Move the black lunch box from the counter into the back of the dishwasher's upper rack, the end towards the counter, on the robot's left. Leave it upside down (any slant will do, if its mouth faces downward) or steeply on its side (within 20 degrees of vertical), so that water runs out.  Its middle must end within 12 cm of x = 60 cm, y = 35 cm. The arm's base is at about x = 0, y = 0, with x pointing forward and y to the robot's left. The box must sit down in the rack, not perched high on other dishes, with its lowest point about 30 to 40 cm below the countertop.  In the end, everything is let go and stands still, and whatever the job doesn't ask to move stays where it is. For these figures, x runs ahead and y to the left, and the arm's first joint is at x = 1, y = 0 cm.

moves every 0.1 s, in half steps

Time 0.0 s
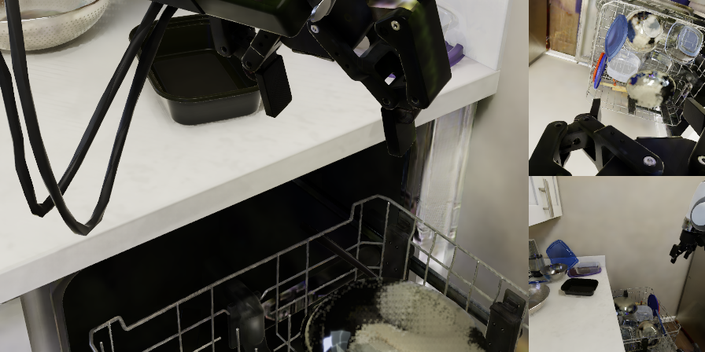C535 R511572367522597513423509563087e417509269

R500506525502496501469
R501510551503494502469
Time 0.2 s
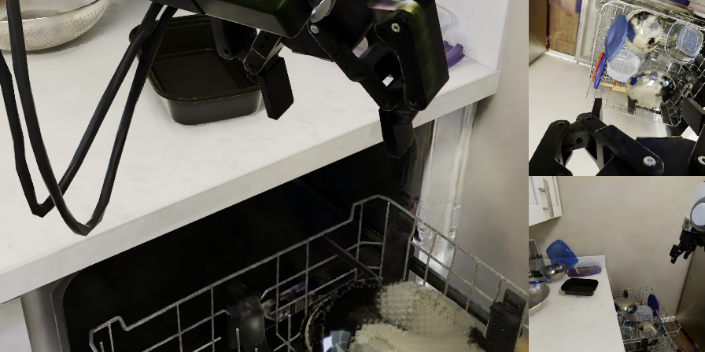C535 R511572367522597513422509562080e417509269

R500516581506490501472
R500518601510488503481
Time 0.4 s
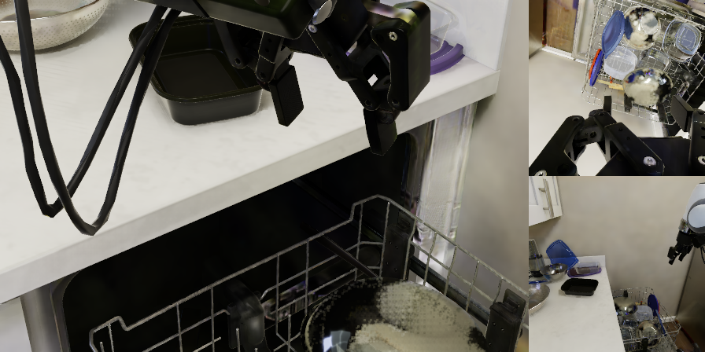C535 R511574372522596515421508561062e419508270

R502516611510488503490
R503510589507492504500
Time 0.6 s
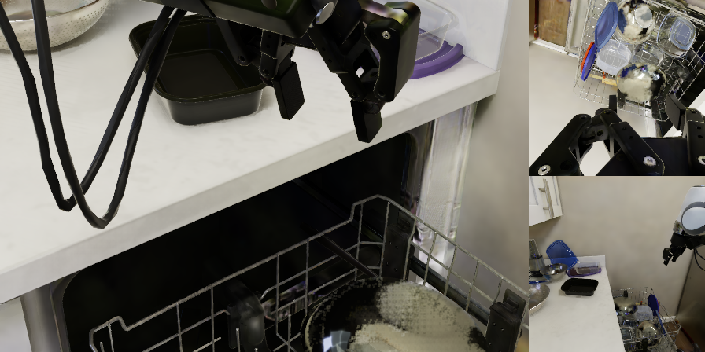C535 R511576379521596518419507558056e423506273

R505508590509492505500
R506508595509490505500
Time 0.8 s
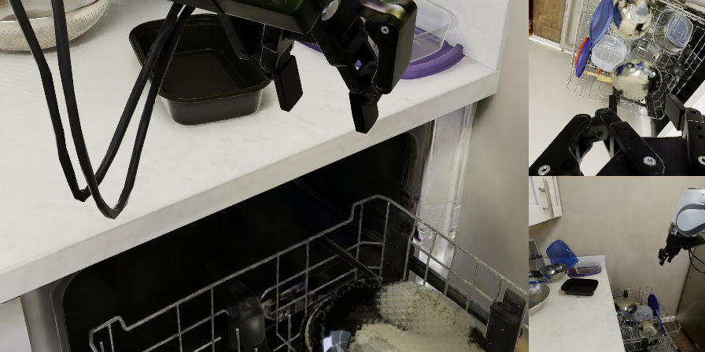C535 R511577384520596519418506557056e426504276

R505508606510488506500
R504506587509490505500
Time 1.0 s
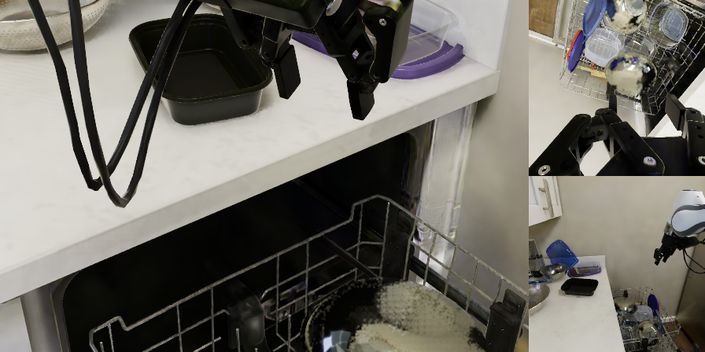C535 R511578390519596522417504555056e429503279

R504508592509488505500
R504510594510486503500
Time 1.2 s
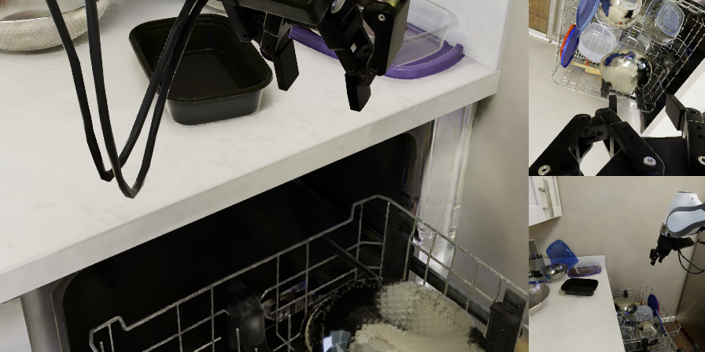C535 R511580396518596524415502553056e432502283

R503512605511484504500
R504508587510488503500
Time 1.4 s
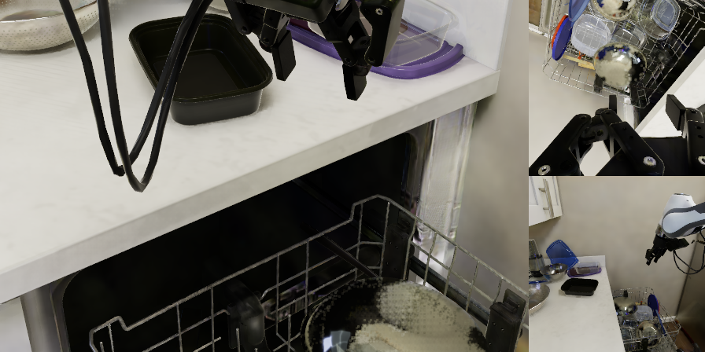C535 R511581402516595526414501551056e435501286

R505510590509486505500
R503510596510486503500
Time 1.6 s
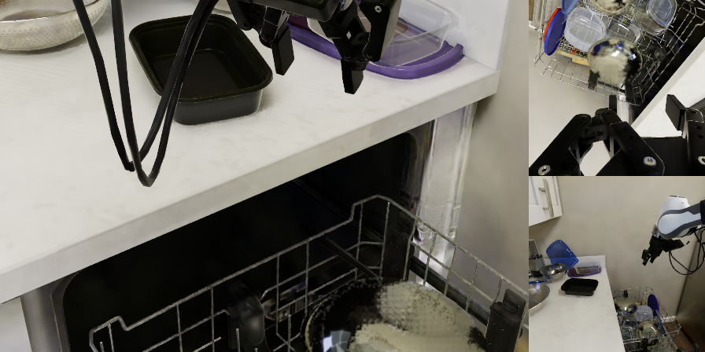C535 R511582407515595528413499549056e437501289

R504512608511484504500
R503510589510486503500
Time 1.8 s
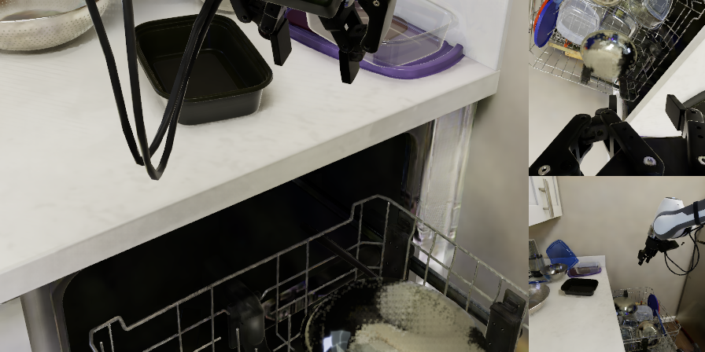C535 R510584413514594531411498546056e440501293

R504512592509486505500
R503514596511484504500
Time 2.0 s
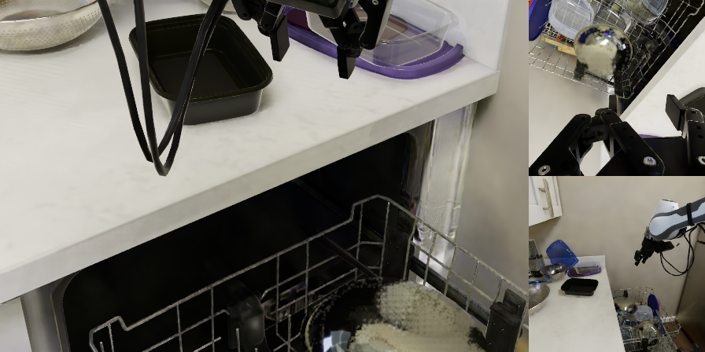C535 R510585418512594533410496543056e443501297

R504514608511482504500
R503510589510486503500
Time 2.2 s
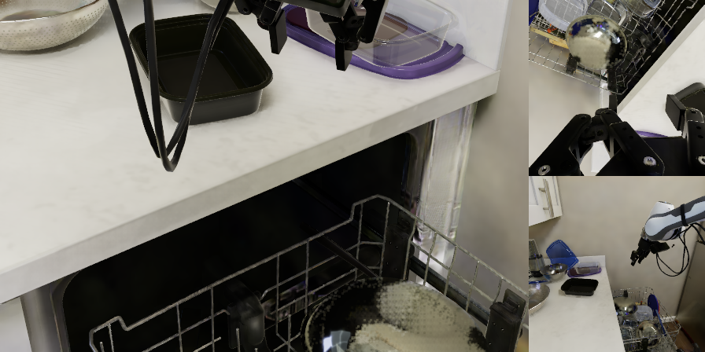C535 R510587425510593535409495540056e446501301

R504512592511484504500
R505514597512482502500
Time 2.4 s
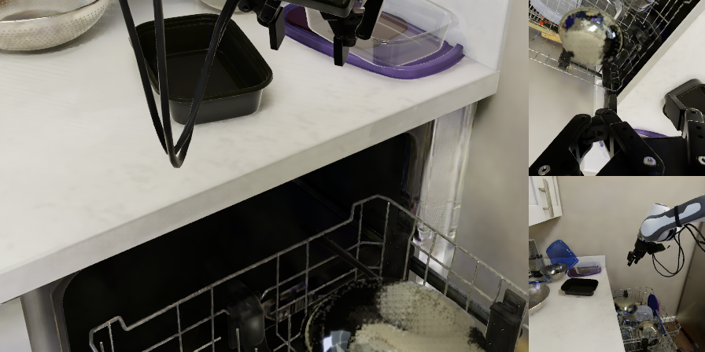C535 R510588430508592537407493537056e448501305

R504516608514480503500
R503512589511484504500
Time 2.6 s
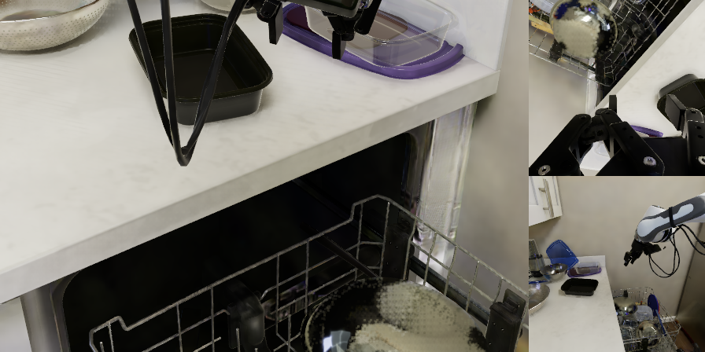C535 R510590436506591540406491533056e451502309

R503516593511484504500
R502516598514482503500
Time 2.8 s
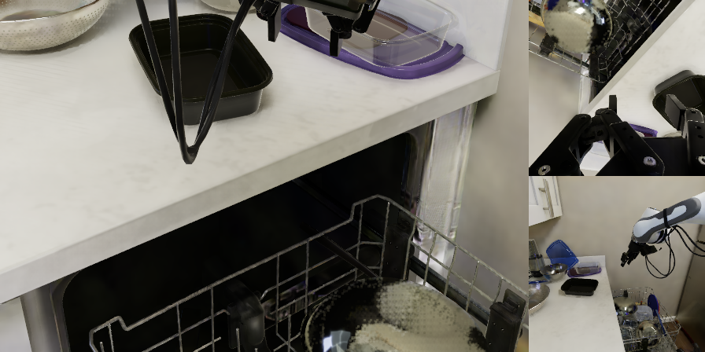C535 R510591441503591542405490530056e453503313

R502518607516480504500
R503514589514484503500
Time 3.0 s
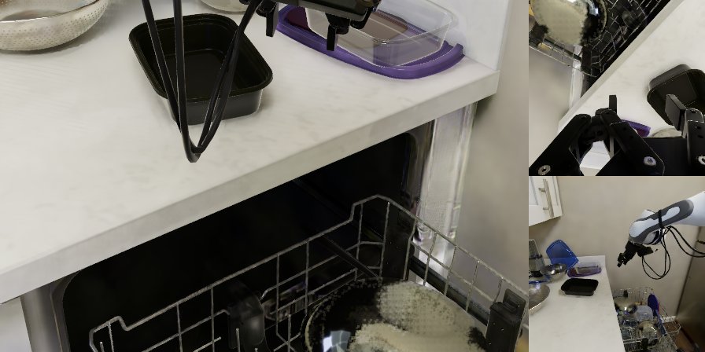C535 R509593447500589545404488525056e456505317

R503516593514482503500
R502518598517480503500
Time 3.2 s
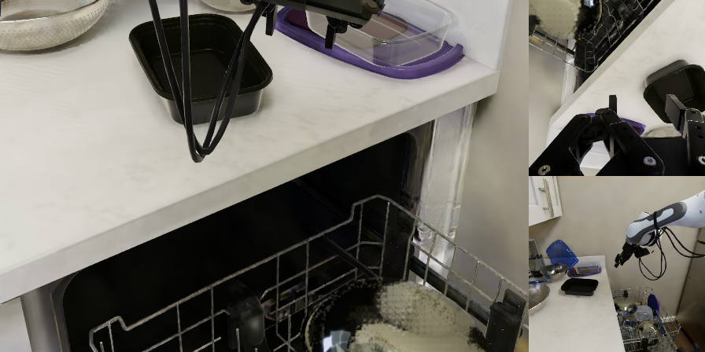C535 R509595452498588547403486521056e458507321

R501520608519478504500
R503516589514482503500
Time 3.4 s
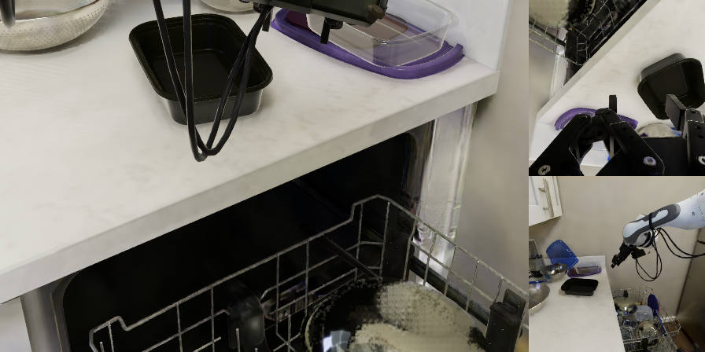C535 R508597458495587550402485516056e460509325

R504520592517480503500
R505522597519476504500
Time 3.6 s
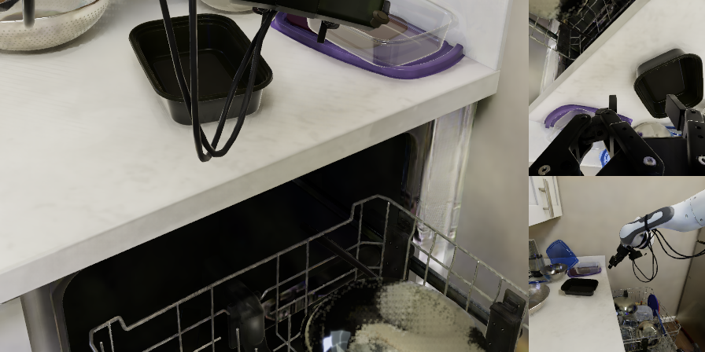C535 R507599464491585552402484511056e463511329

R503526605522474506500
R507518585519480504500
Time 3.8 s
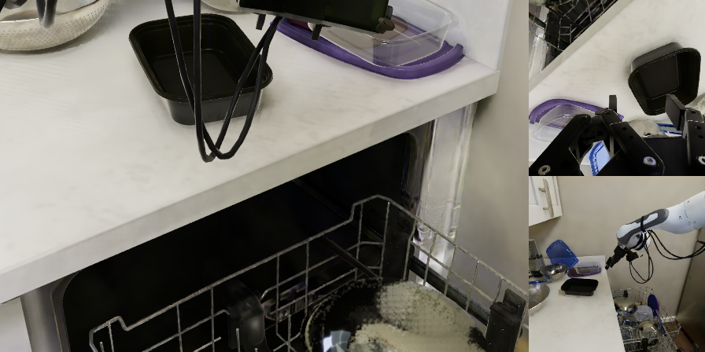C535 R506601469487583554402482504056e465514333

R509522581520478505500
R508520576520476505500
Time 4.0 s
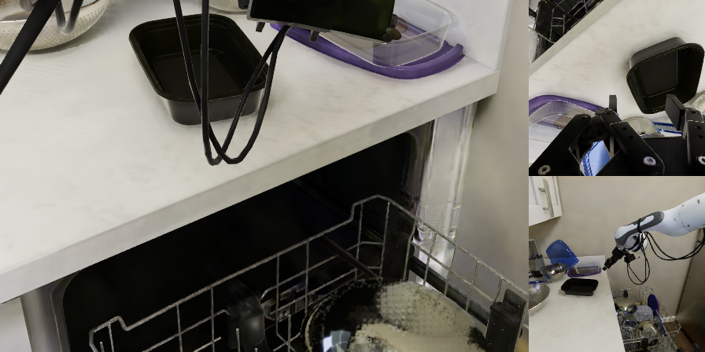C535 R506604474483581556402481499056e468517336

R504518574522476506500
R506516567520478505500
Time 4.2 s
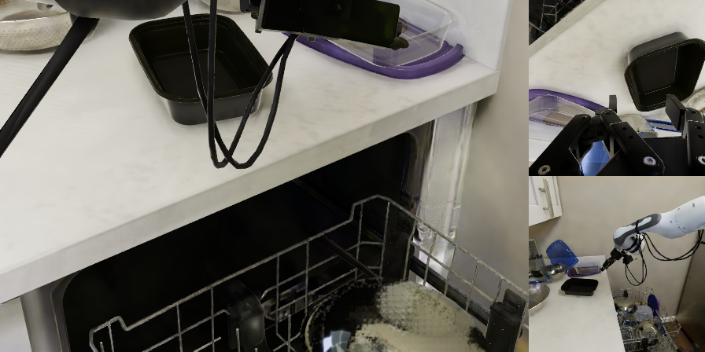C535 R506606478480578559402480492056e471520339

R503514557519480506500
R503510548518482505500
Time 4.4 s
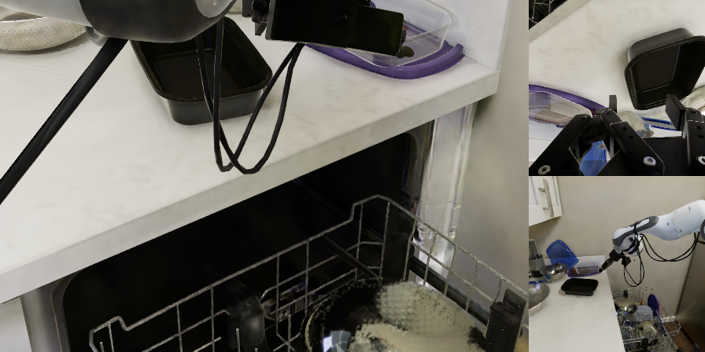C535 R506608481476576560403480487056e473523341

R502506538516482504500
R500502532513484505500
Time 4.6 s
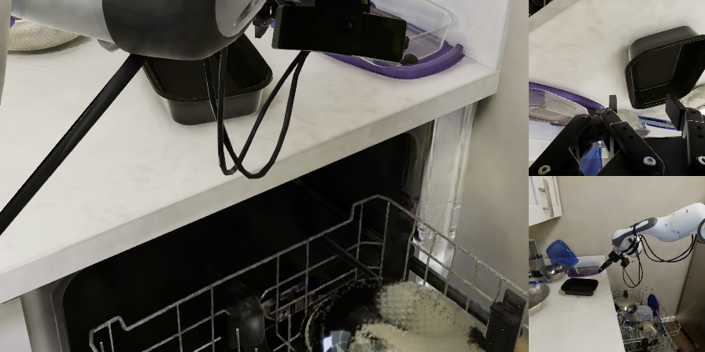C535 R506610484474574562403480484056e475525342

R500500528513484505500
R497500526512486507500
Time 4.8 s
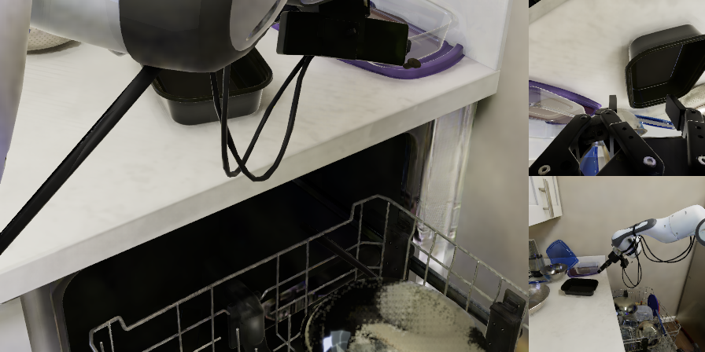C535 R505611485472573562404480480056e477526343

R498500524512486507500
R500500521510486506500
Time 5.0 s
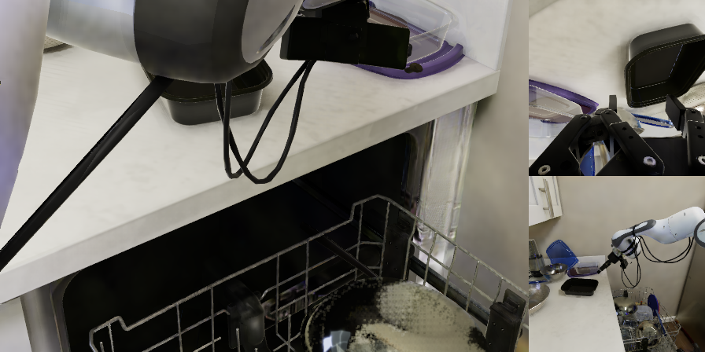C535 R505612486470572563405479478056e478528344

R500496516509490505500
R502492513507492504500
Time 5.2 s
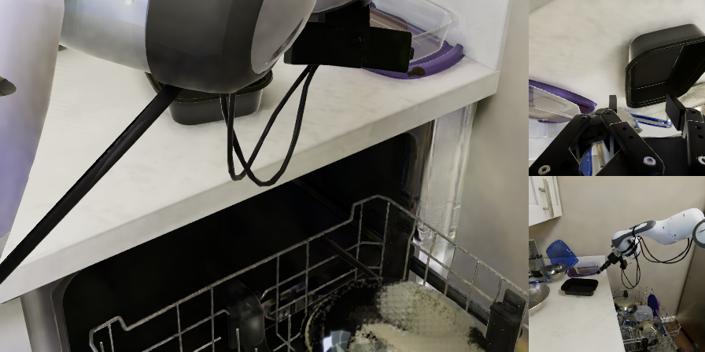C535 R505613487469571563405479476056e479529344

R501488510505494503500
R500486509505494503500
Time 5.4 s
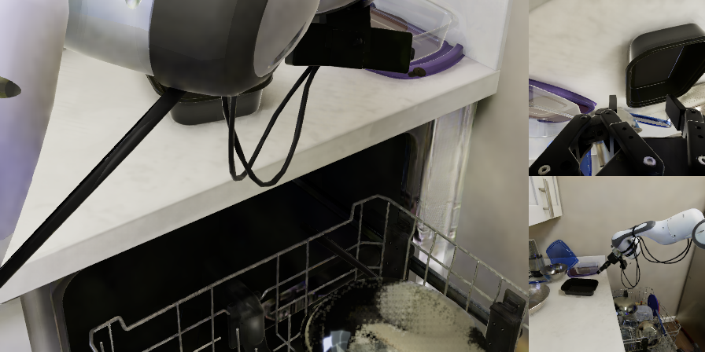C535 R505613487469571563405480476056e479529345

R499486506505496503500
R500488504504496505500
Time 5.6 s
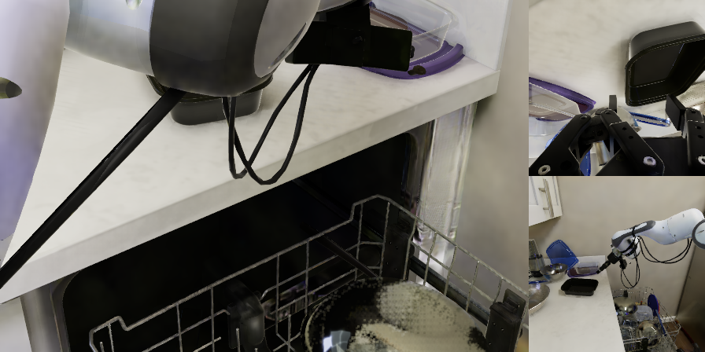C535 R505612487468570564405479475056e479529345

R501490503
R503494504
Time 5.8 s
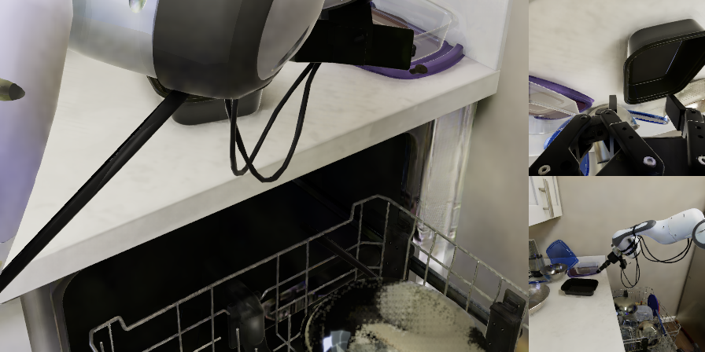C535 R505611488467569564406479474056e480529344

hold
hold
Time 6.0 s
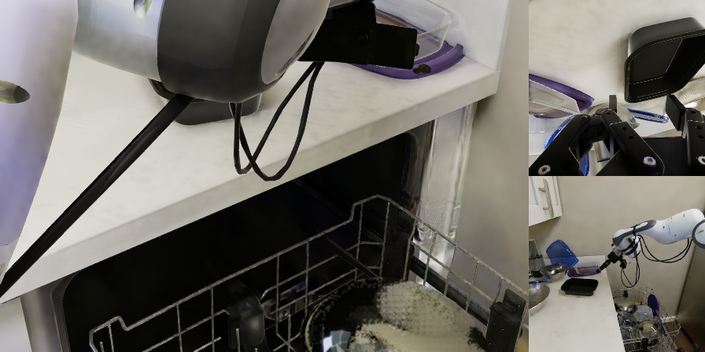C535 R505611488466569564406478474056e480530344

hold
hold
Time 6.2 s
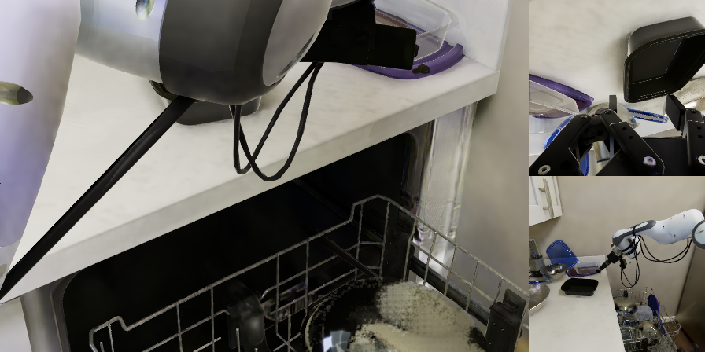C535 R505611488466569564406478473056e480530345

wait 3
R494520510
R488538521499498497500
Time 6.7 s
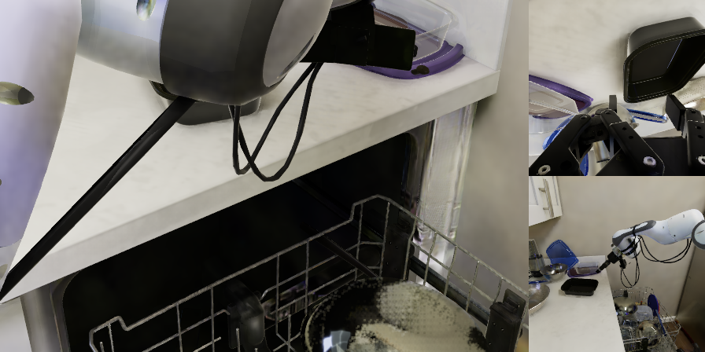C535 R505612488465568564406478473056e480530345

R480560535
R477576549
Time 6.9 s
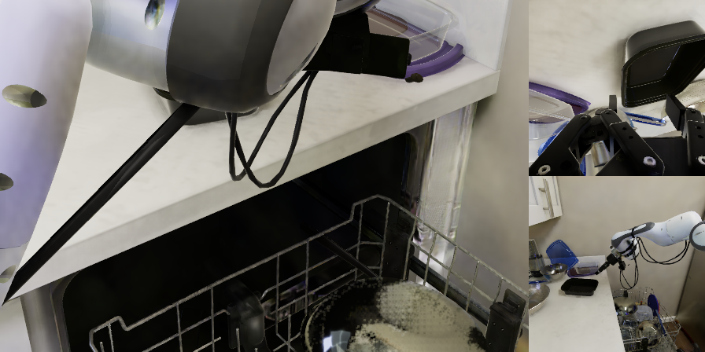C535 R503615490464568563407477472056e481532347

R479580557500498496500
R483580559
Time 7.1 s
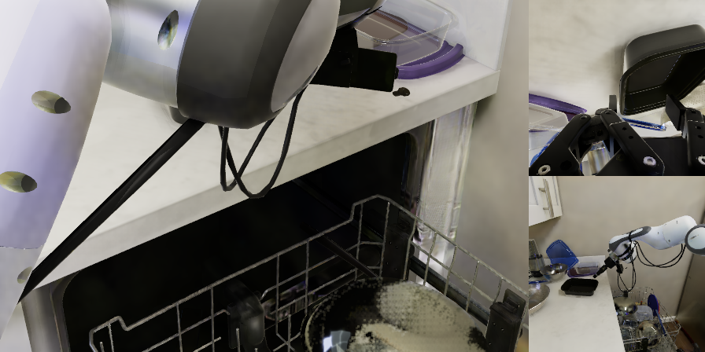C535 R500621493462568563407475471056e481536350

R489570556501500494500
R496560553502502492500
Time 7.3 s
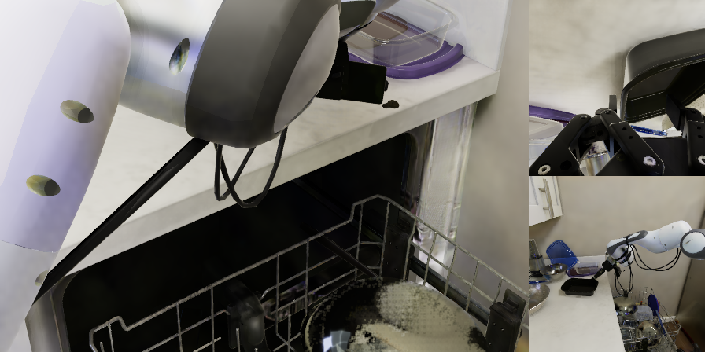C535 R498626496461568563408475471056e482541353

R500548546500502491500
R501540539500502491500
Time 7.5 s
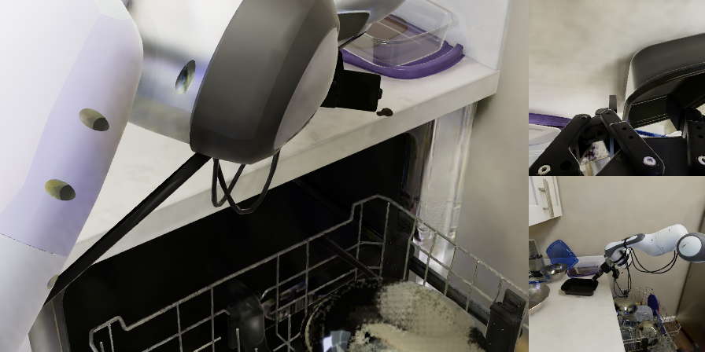C535 R497629498461567563408475470056e482544355

R504528530500504491460
R509518521500504491460
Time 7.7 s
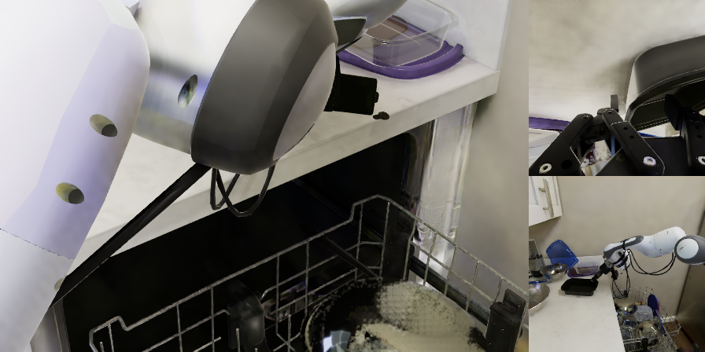C535 R496631500461567563408475470049e482546356

R510510515499504490460
R510506510499504490460
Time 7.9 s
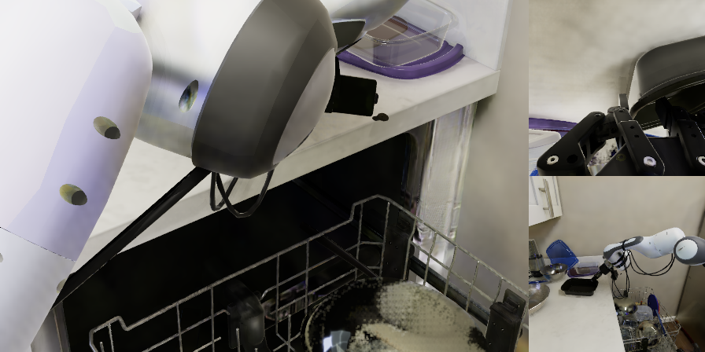C535 R497631501461567563408475470030e482547357

R509506508498504492465
R508508507498504492474
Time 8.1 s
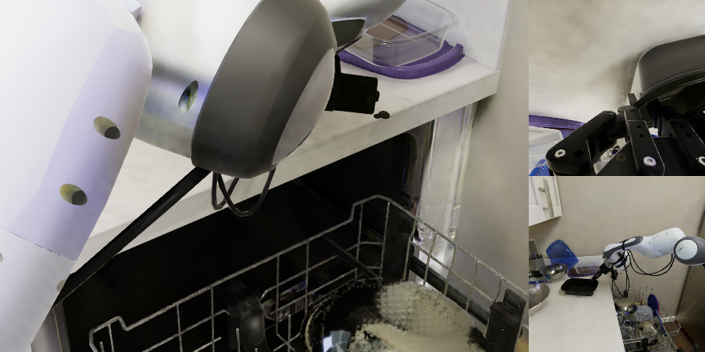C535 R497631501462567564408477470012e482547357

R506508506497504494483
R503508504497502496492
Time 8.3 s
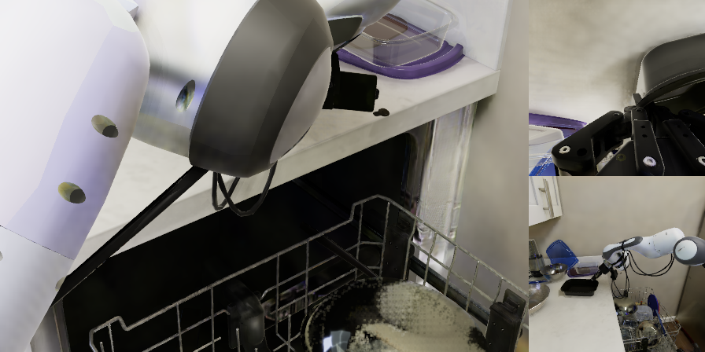C535 R497631502464568564407478471005e481547357

R503508499497502498494
R504506497498502499495
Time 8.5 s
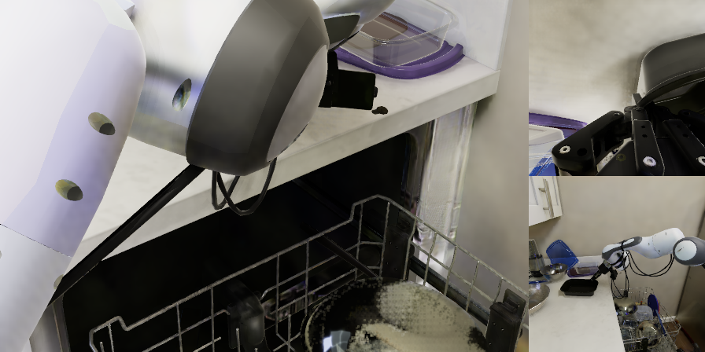C535 R497631502464568564407478471005e481547357

R504506497498502499495
R504506497
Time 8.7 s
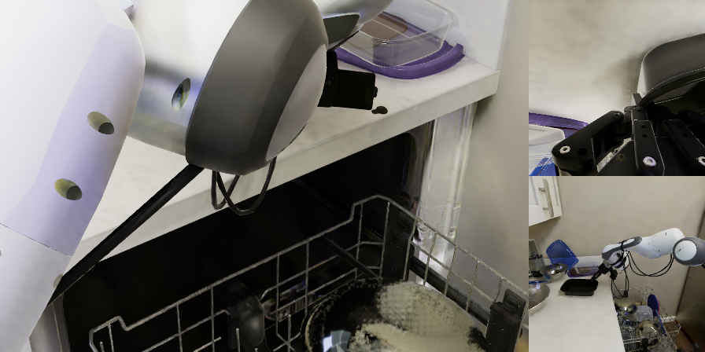C535 R497631502465569564407479472005e481547357

R502506497
R502506497
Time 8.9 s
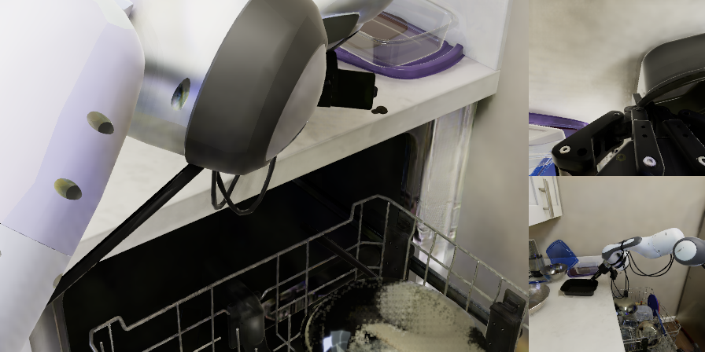C535 R497631502465569564407479472005e481547357

R502506497
R503490495
R503476495
R509446489495508509495
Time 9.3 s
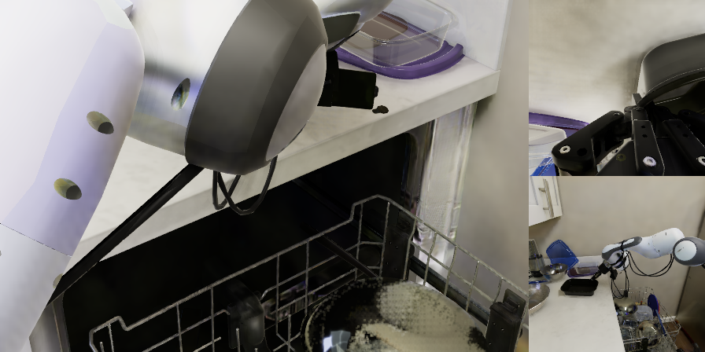C535 R498631502466569564406478473005e481547357

R513414482490516517495
R505416482493514517495
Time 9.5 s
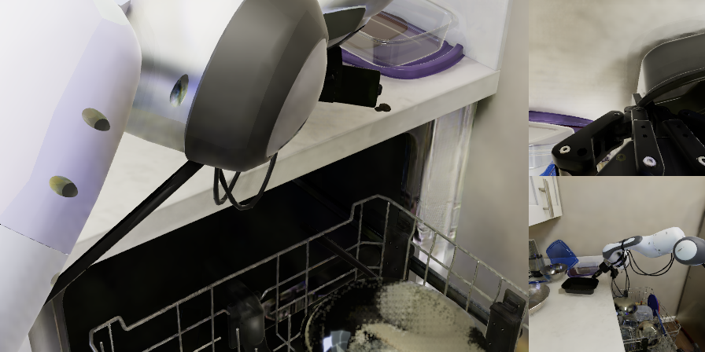C535 R501628502467569564406475478005e481546357

R494426483496506511495
R484448484498500508495
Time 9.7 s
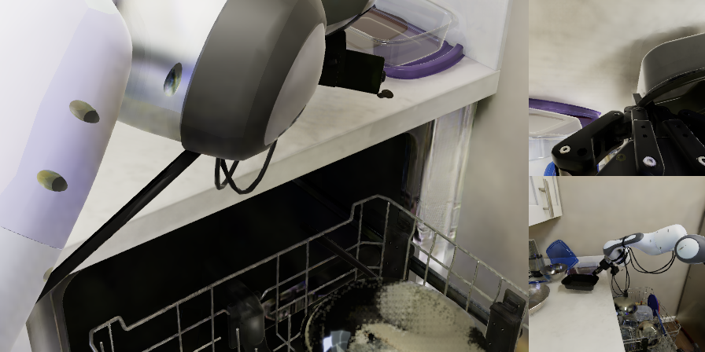C535 R502624502468569565405474481005e480544356

R480468482496496507495
R479478481496496507495
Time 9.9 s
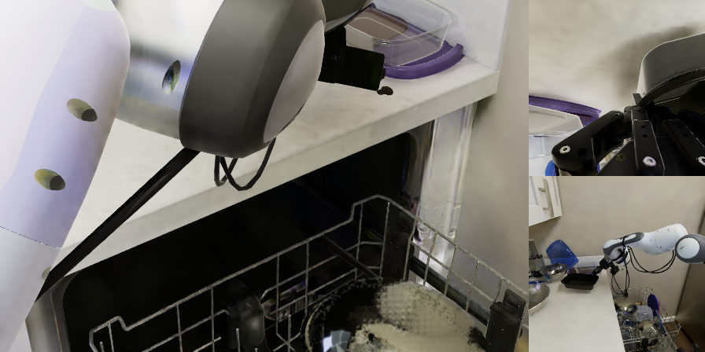C535 R502623502468569565405473481005e480544356

R479478481496496507495
R482476483497496505495
